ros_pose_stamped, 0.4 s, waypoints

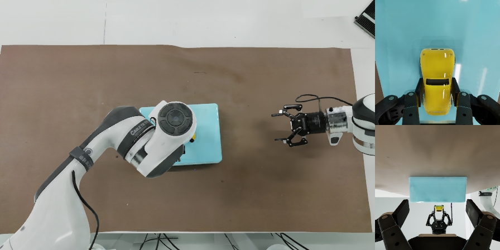R 559 -322 106, -6 86 -50, -100 -7 0, 88. L 526 23 130, 1 -1 -100, 100 6 1, 44. Camera 454 4 867, 15 -1 -99, 1 -100 1
right_pose: {position: {x: 0.5593, y: -0.3216, z: 0.1064}, orientation: {x: -0.634, y: 0.589, z: 0.367, w: 0.341}}
right_gripper: {position: 0.0880}
left_pose: {position: {x: 0.5265, y: 0.0233, z: 0.1303}, orientation: {x: 0.687, y: 0.727, z: -0.001, w: 0.006}}
left_gripper: {position: 0.0438}

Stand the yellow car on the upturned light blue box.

right_pose: {position: {x: 0.5592, y: -0.3218, z: 0.1064}, orientation: {x: -0.634, y: 0.589, z: 0.367, w: 0.341}}
left_pose: {position: {x: 0.5341, y: 0.0229, z: 0.1227}, orientation: {x: 0.680, y: 0.733, z: -0.001, w: 0.001}}
left_gripper: {position: 0.0043}
